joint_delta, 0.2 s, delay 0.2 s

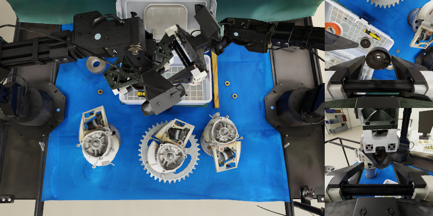R joints -26 4 25 -77 -58 60, 49 18 275, -49 87 -8, 87 49 0, 63. L joints 4 12 -22 0 103 62, 26 65 268, -1 5 -100, -52 85 5, 54. Camera -156 9 784, 21 0 -98, 0 -100 0

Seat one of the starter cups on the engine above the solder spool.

R523549471526512471500 L495486495499504501459
